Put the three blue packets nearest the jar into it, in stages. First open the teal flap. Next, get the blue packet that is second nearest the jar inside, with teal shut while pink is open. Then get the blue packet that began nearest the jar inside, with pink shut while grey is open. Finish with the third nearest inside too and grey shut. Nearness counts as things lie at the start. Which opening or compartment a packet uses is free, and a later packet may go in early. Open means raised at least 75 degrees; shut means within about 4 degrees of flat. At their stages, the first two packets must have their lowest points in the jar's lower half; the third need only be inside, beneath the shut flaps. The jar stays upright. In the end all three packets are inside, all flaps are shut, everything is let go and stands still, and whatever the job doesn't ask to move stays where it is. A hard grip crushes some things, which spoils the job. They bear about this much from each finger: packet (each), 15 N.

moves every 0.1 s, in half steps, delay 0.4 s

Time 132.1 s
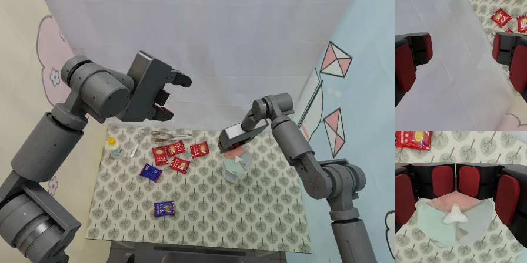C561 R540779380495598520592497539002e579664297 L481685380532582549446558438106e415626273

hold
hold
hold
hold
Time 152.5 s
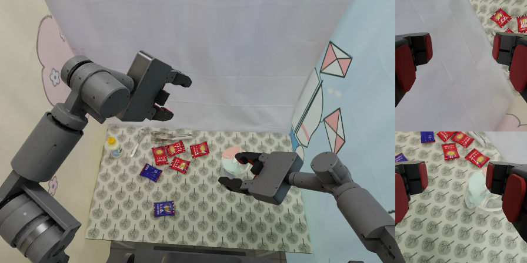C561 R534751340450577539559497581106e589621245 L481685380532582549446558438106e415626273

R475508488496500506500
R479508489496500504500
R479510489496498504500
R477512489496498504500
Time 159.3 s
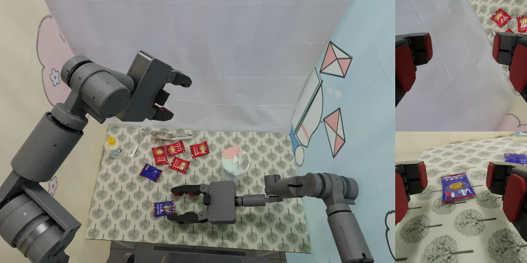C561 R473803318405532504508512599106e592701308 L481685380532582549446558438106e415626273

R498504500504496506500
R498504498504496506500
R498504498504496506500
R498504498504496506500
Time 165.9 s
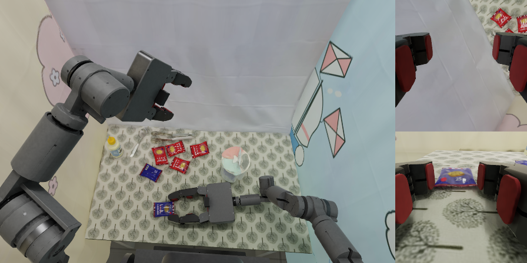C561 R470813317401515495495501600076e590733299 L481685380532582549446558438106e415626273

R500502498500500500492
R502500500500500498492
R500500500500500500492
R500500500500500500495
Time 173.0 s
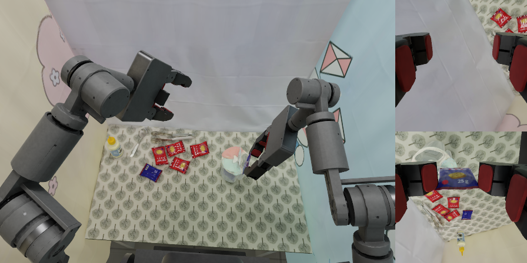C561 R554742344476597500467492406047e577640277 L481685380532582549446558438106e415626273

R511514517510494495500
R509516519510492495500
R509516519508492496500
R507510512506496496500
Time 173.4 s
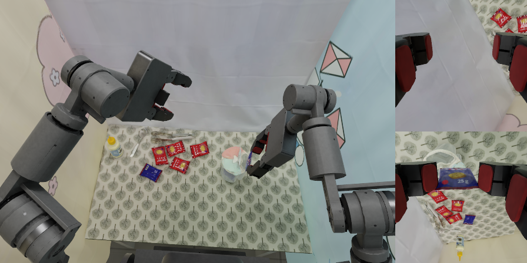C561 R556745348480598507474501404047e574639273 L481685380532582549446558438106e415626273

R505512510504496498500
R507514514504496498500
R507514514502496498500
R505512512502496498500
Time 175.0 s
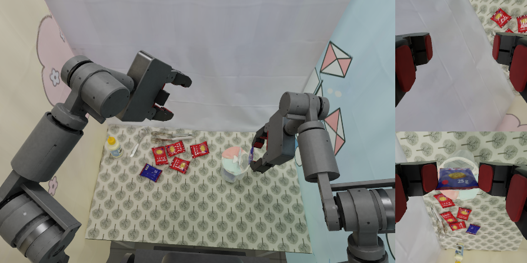C561 R561754358484598514483511402047e572641275 L481685380532582549446558438106e415626273

R500504500498500500500
R500504502496500502500
R498504502
R500504500496500502500
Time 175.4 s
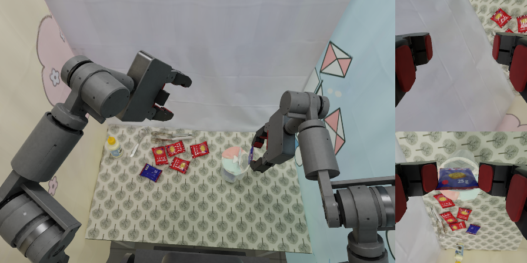C561 R561755359483598513484510402047e573642277 L481685380532582549446558438106e415626273

R500504502
R500506502496500502500
R500504500
R500504500494502504500
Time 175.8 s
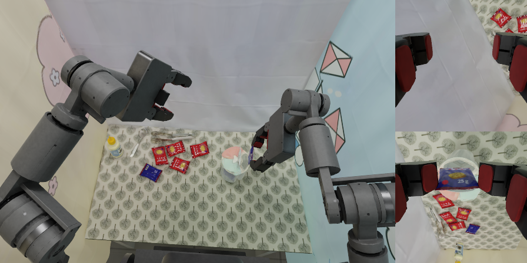C561 R561756359482598511484508402047e575643279 L481685380532582549446558438106e415626273

R498504500492502504500
R498506500492502504500e514526527
hold
hold
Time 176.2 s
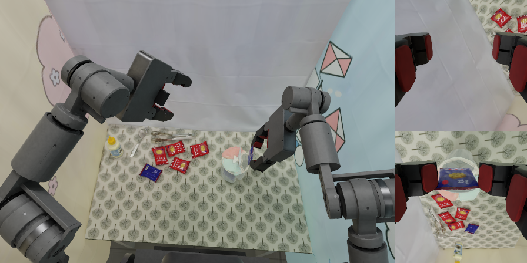C561 R561757360480598509484506401047e577645282 L481685380532582549446558438106e415626273

hold
hold
hold
R494510498500502502500
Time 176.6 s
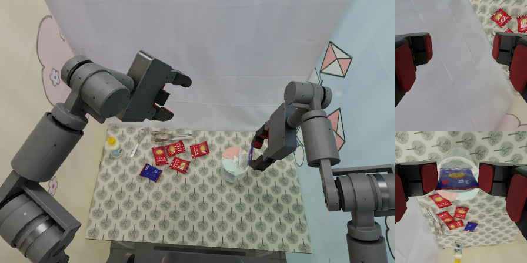C561 R561757360478597505483502401047e579649286 L481685380532582549446558438106e415626273

R488520497500504502500
R486522497500504500500
R490520501
R496520502
R498524502
R498526504
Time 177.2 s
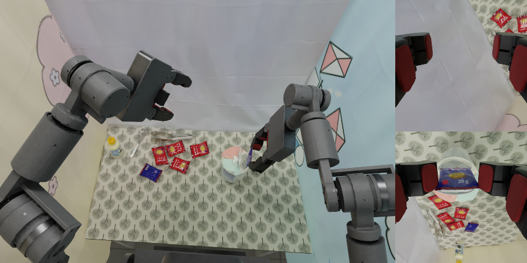C561 R560761359478597505481501402046e578649286 L481685380532582549446558438106e415626273

R498528504
R498530502
R500528504
R498528504
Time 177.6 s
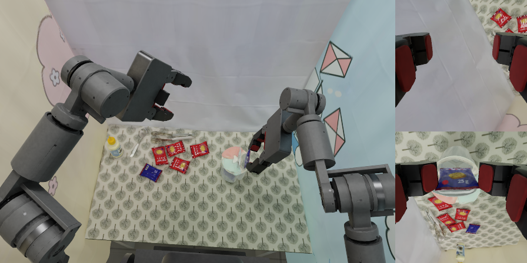C561 R559764360478597506480501402046e577649286 L481685380532582549446558438106e415626273

R498528504
R498528502
R500528504
R498528504
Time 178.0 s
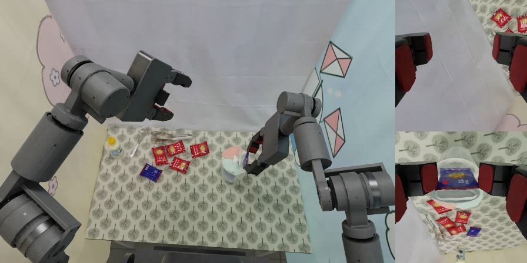C561 R559770360478597506480501402046e576651287 L481685380532582549446558438106e415626273

R500516502500500500540
R500504500500500500540
R500498500500500500520
R500496500
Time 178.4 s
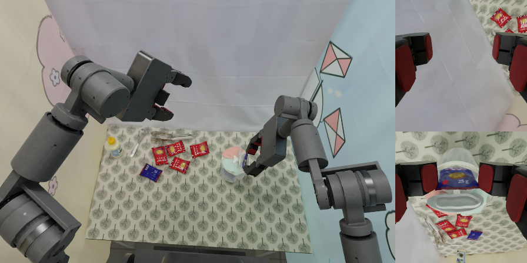C561 R558776361478597506480501402046e576653288 L481685380532582549446558438106e415626273

R500492500
R502490500500500500505
R504462500500500500510
R506436500500500500515
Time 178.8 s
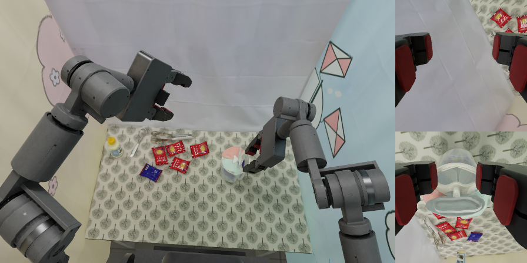C561 R558778361478597505480501402079e576654289 L481685380532582549446558438106e415626273

R506428500500500500514
R508428498500500500517
R504460498
R502488500
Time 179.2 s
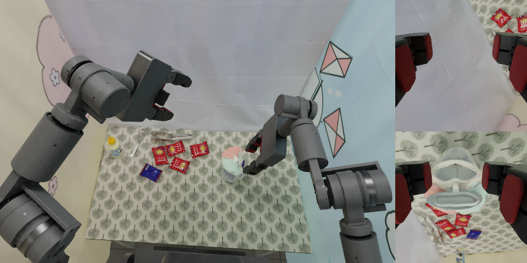C561 R558773361478597505480501402092e576653288 L481685380532582549446558438106e415626273

hold
hold
hold
R488502501500500500460
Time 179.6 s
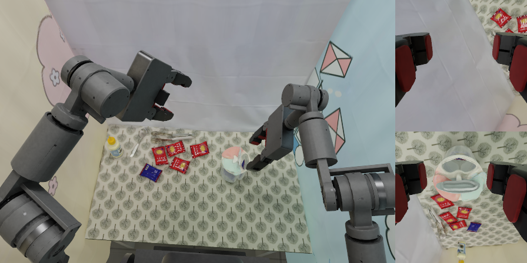C561 R560761361478597506480502402106e578650286 L481685380532582549446558438106e415626273

R476502501500500502460
R472502502500500502496
R472502504500500502488
R470504504
R484502501500500500511
R484502501500500502460
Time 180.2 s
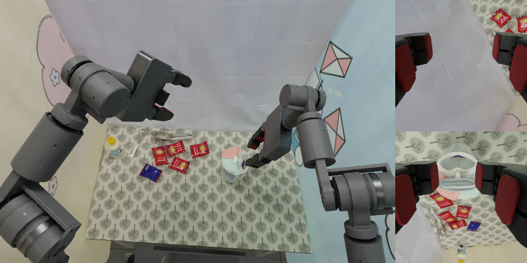C561 R557761361477597506480501402064e577650287 L481685380532582549446558438106e415626273

R476502503500500502460
R472504504500500502496
R470504504500500502482
R472504504
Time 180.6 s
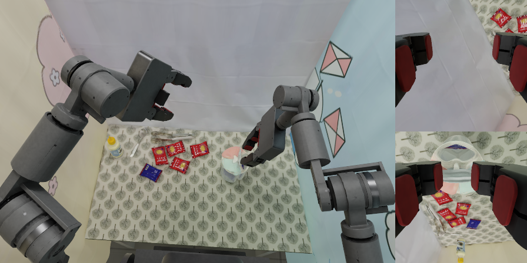C561 R552762361477597506480501402033e575652287 L481685380532582549446558438106e415626273

R482502503
R482502503
R476502503500500502499
R472502504500498504499
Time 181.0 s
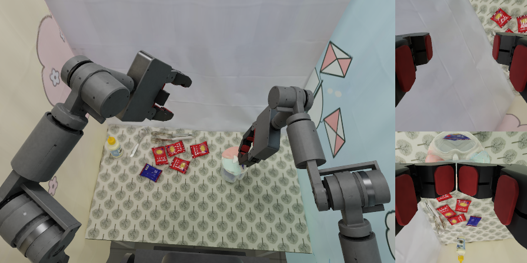C561 R547762362475597506479501402002e574653288 L481685380532582549446558438106e415626273

R472502504502500504499
R474502504
R476506505500500504499
R478516503500498506499
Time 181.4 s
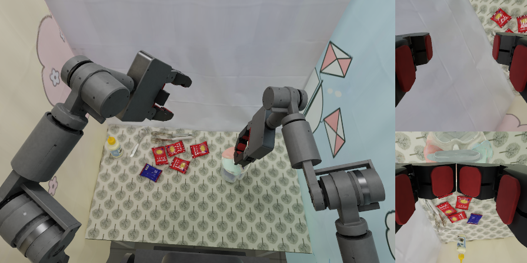C561 R543763364474596506480501402002e573655288 L481685380532582549446558438106e415626273

R480516503500500506499
R488518503
R494524500
R496530500
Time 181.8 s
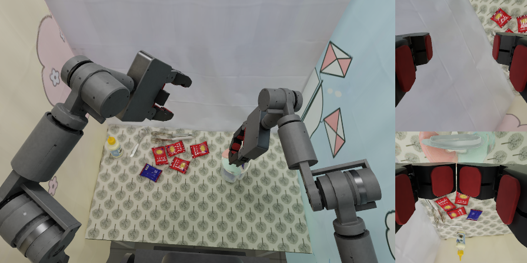C561 R537764364472596507480501402002e572656288 L481685380532582549446558438106e415626273

R498518500
R506514500
R514520499
R514520497
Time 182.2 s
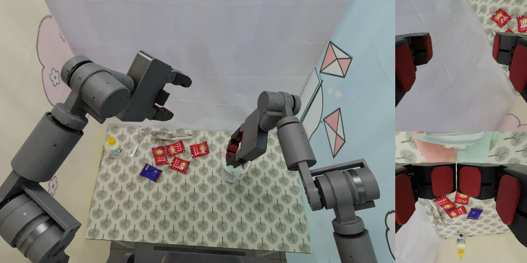C561 R535768364470595507479500402002e572656289 L481685380532582549446558438106e415626273

R518512497
R524508497500498498499
R526504498500500496499
R520504497
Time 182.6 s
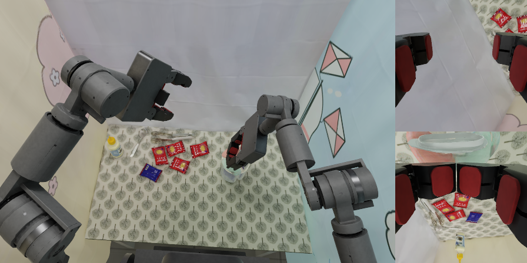C561 R536773363470595506480500402002e571657289 L481685380532582549446558438106e415626273

R520504497500500496499e510490499
R518504497
R520504499
R518504499500500498499
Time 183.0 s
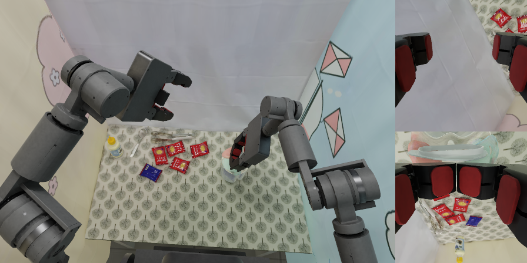C561 R540775362471595506480500402002e572656289 L481685380532582549446558438106e415626273

R512502499
R508504502
R510508501500500498499
R512508501
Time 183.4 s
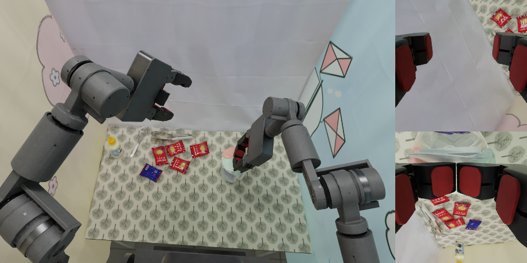C561 R544776362473596505480500402002e574655289 L481685380532582549446558438106e415626273

R508506502500498496499
R506506502
R508506502
R506506500
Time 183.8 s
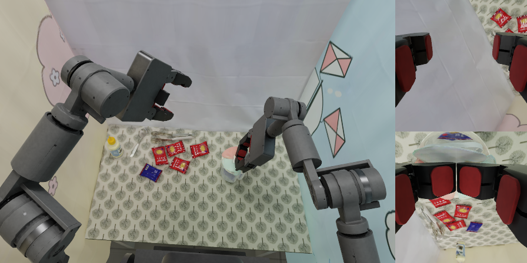C561 R546776362474596506480500402002e574655289 L481685380532582549446558438106e415626273

R506504500
R506504500500500498499
R504504500
R504504500
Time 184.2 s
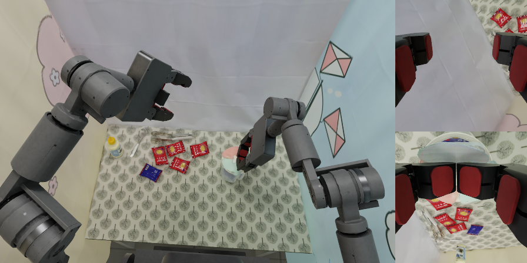C561 R548777363475597506480501402002e574655289 L481685380532582549446558438106e415626273

R502504500
R504504500500500498499
R504504500
R502504500
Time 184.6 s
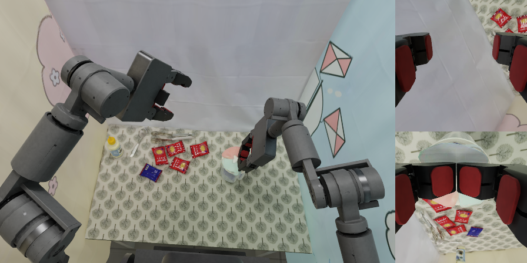C561 R549778362476597506480501402002e574656289 L481685380532582549446558438106e415626273

hold
R502502500
R504502500
R502504500
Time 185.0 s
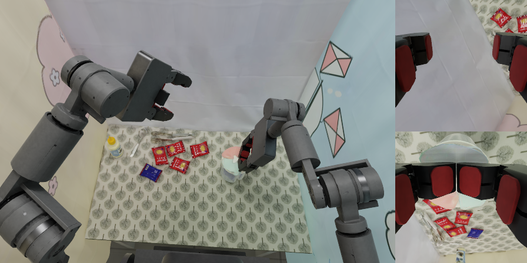C561 R550779362477597506480501402002e574656290 L481685380532582549446558438106e415626273

R502504500
R502504500
R502504500
hold
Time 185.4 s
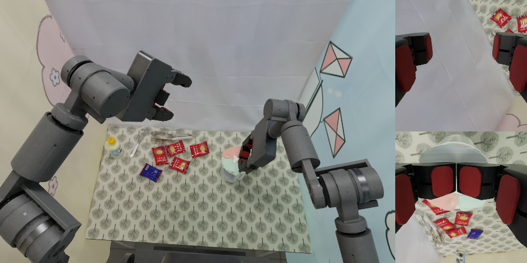C561 R550780362477597505480501402002e574656290 L481685380532582549446558438106e415626273

hold
hold
hold
R500502502
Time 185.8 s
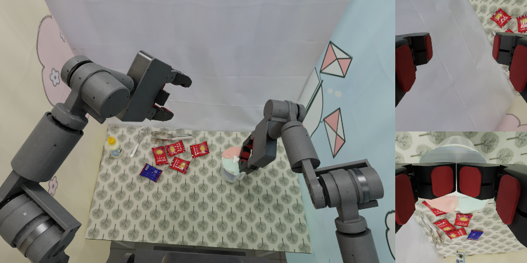C561 R551780362477597505480501402002e574656290 L481685380532582549446558438106e415626273

R500504502
R500504500
R500504500
R500500500
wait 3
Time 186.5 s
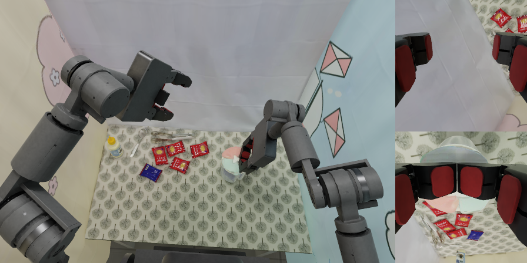C561 R551781362477597506480501402001e574656290 L481685380532582549446558438106e415626273

R500484500
R500470500
R500440500500500500540
R500414500500500500540
R500444500500500500540
R502484500500500500540
R500500498500500500540
R500500500500500500530
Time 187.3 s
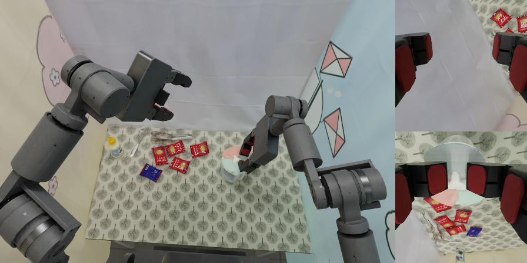C561 R551772362477597505480501402026e575654289 L481685380532582549446558438106e415626273

R500500500500500500523
R500500500500500500506
hold
hold
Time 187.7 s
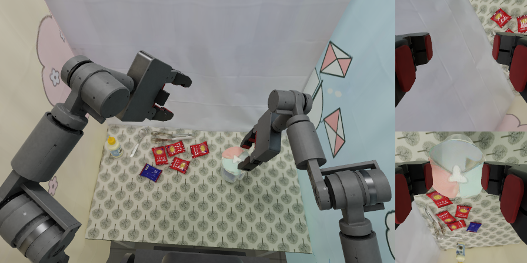C561 R551767362477597506480501402094e575653288 L481685380532582549446558438106e415626273

hold
R510468493
R519438489
R527434484
R533440482
R535442482
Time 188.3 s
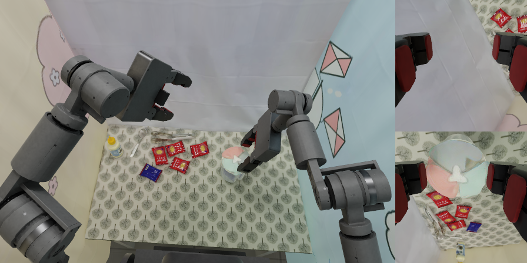C561 R551766362477597505480501402106e576652288 L481685380532582549446558438106e415626273

R535442480
R521466489e502492492
R504492498e494504500
hold
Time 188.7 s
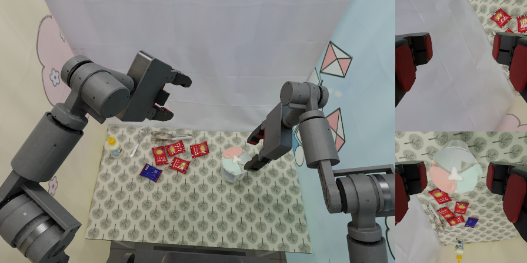C561 R557754359477597505480501402106e579647285 L481685380532582549446558438106e415626273

hold
hold
hold
hold
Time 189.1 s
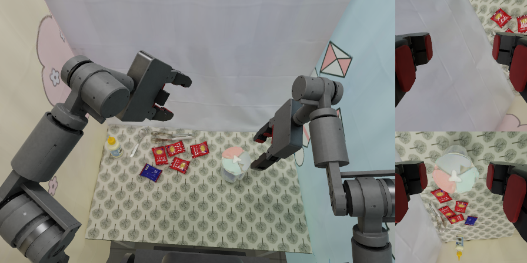C561 R561747357477597506480502402106e580645283 L481685380532582549446558438106e415626273

hold
hold
hold
hold
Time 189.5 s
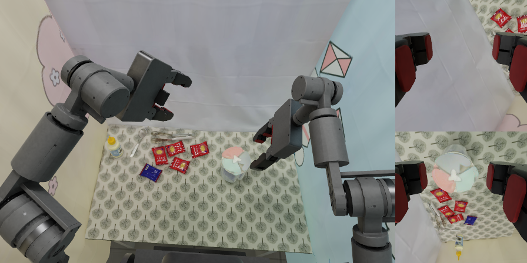C561 R561747357477597506480501402106e580644283 L481685380532582549446558438106e415626273

hold
hold
hold
hold
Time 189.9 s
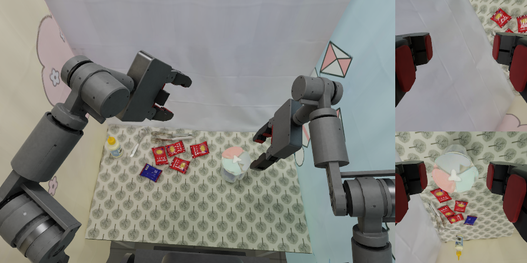C561 R561747357477597506480501402106e580644283 L481685380532582549446558438106e415626273

hold
hold
hold
hold
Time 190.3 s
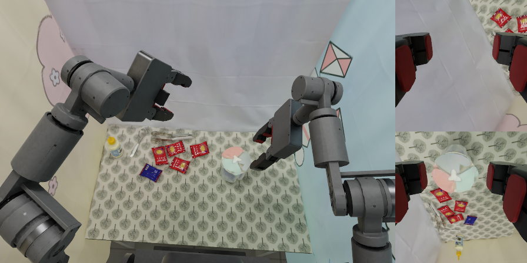C561 R561747357477597506480501402106e580644283 L481685380532582549446558438106e415626273

done
